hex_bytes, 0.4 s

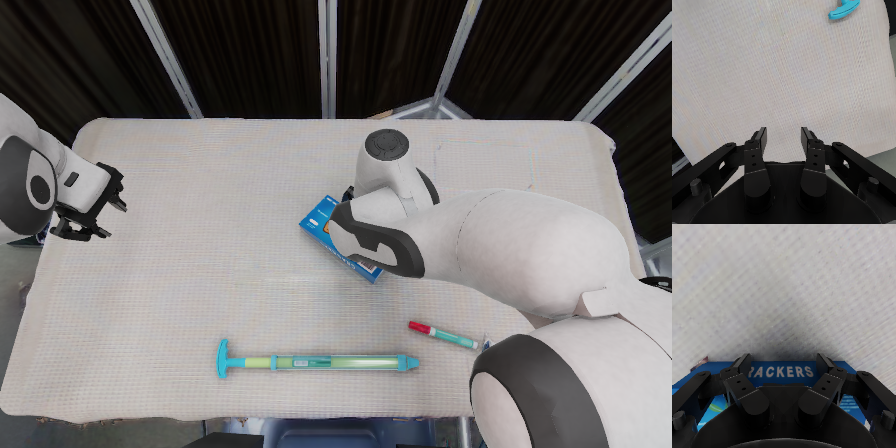R 85 841 332, 0 100 -1, 80 -1 -60, 84. L -399 644 263, 0 100 0, -36 0 -93, 44. Camera 870, 1 93 37, 100 -1 0

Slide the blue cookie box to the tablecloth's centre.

7FA8007FB80880A7F10228008008008008008007B8
